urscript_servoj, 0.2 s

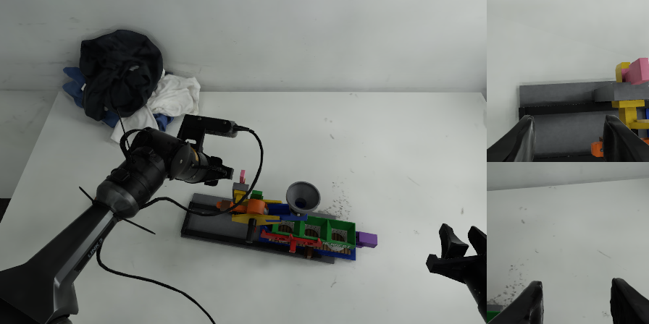R joints -8 31 -29 2 26 -3, 234 -324 262, 90 -12 -42, -12 -99 2, 36. L joints -26 98 -87 1 54 -14, 399 101 199, 44 -17 -88, -24 -97 6, 39. Camera 18 25 774, 57 0 -82, 0 -100 0
servoj([-0.1422, 0.5446, -0.5098, 0.0435, 0.4578, -0.0507]) # right
rq_move(163) # right
servoj([-0.4537, 1.7134, -1.5239, 0.0218, 0.9447, -0.2465]) # left
rq_move(156) # left

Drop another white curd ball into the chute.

rq_move(160) # right
servoj([-0.2864, 1.7030, -1.4053, 0.0432, 0.9050, -0.3361]) # left
rq_move(154) # left
